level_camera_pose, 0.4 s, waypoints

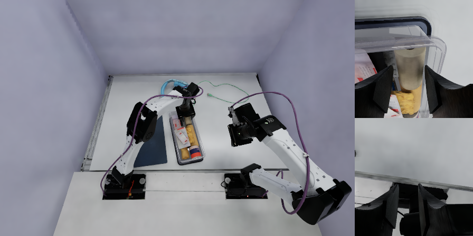R 280 694 269, -6 96 29, 98 0 22, 29. L 55 793 467, 9 97 21, 97 -14 20, 46. Camera 846, 0 86 51, 100 0 0
R570673317494596529598500522029 L514698367509597521597486520046

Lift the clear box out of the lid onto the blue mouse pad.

R569674318494596529598500522028 L512682366509597521597486520045
